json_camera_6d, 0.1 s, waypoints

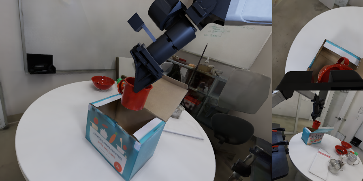R 5 -4 382, -75 57 32, 10 -38 92, 3. Camera 419, 24 -88 -40
{"arm": {"position": [0.005, -0.004, 0.382], "rotation": [-0.649, -0.725, -0.231, 0.100, -0.382, 0.919], "gripper": 0.003}}

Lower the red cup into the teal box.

{"arm": {"position": [-0.009, 0.044, 0.402], "rotation": [-0.649, -0.727, -0.223, 0.101, -0.373, 0.922], "gripper": 0.000}}
